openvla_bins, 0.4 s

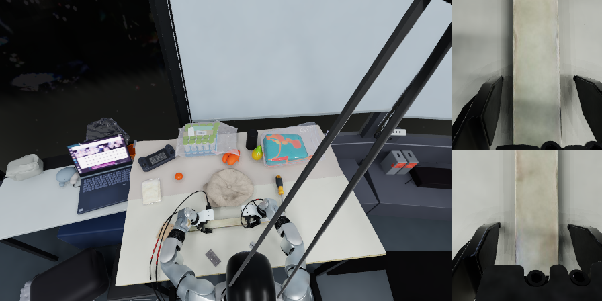R 98 336 1037, -52 59 61, -12 -76 64, 59. L -72 355 1028, 59 47 66, 12 76 -64, 58. Camera 1034, -2 -63 -77

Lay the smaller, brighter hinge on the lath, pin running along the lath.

156 116 109 129 139 158 189 128 116 113 128 128 128 170
